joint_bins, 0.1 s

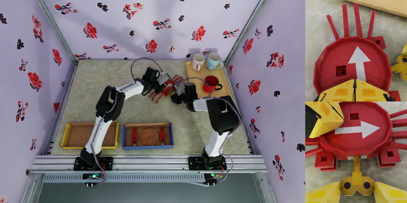R joints 14 105 46 19 -13 -11, 422 -158 35, 66 40 -63, 52 -85 0, 37. L joints -34 136 103 -9 20 20, 478 -91 54, 38 -68 -63, -88 -47 -3, 0. Camera -174 2 949, 51 -1 -86, -1 -100 1

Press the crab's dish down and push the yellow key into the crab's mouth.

128 130 131 127 128 128 71 128 128 128 128 128 128 0
